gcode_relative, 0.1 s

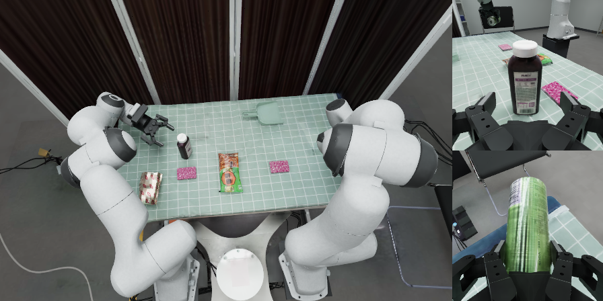R 370 -541 110, -30 -50 -81, -83 55 -3, 56. L 537 282 115, -46 -82 -34, -87 49 1, 85. Camera -102 48 1158, 47 -2 -88, -7 -100 -1

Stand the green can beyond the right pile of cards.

T1 G91 G1 X-0.3 Y0.0 Z-0.6 A0.0 B0.0 C0.0 S15.4
T2 G91 G1 X0.0 Y0.0 Z0.0 A0.0 B0.0 C0.0 S84.8
